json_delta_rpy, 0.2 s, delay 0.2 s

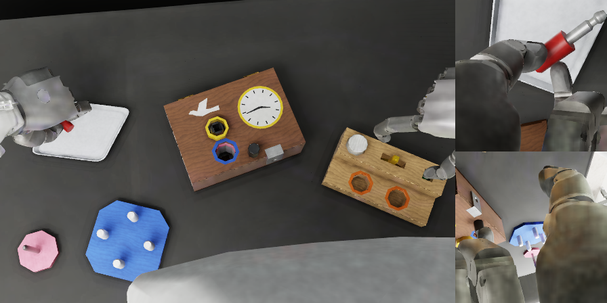R 363 -235 210, -11 13 -99, -77 -64 0, 61, tips -55 -63 199, -54 -135 198, -22 -77 97, -3 -81 91, 17 -86 82. L 506 278 71, 13 14 -98, 71 -71 0, 9, tips -38 92 189, -38 109 190, -17 81 98, 1 83 91, 21 85 83. Camera 196 38 899, 27 -3 -96, -10 -99 0

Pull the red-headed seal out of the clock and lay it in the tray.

{"right": {"grip": 0.62}, "left": {"position": {"x": 0.1, "y": 0.4, "z": -8.5}, "grip": 0.00}}
